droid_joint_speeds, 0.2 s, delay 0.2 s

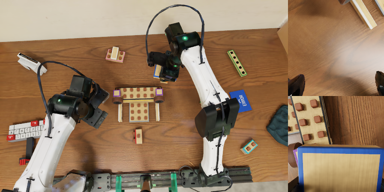R joints 15 124 124 -81 -14 -61, 425 -97 182, 7 27 -96, 97 -24 0, 64. L joints -14 78 70 -69 0 24, 261 194 182, 20 -4 -98, -58 -81 -9, 81. Camera 48 -5 911, 35 0 -94, -4 -100 -1

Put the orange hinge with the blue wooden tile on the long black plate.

[0.31, 0.05, 0.12, -0.02, 0.03, 0.17, 0.75, 0.00, 0.00, 0.00, 0.00, 0.00, 0.00, 0.13]
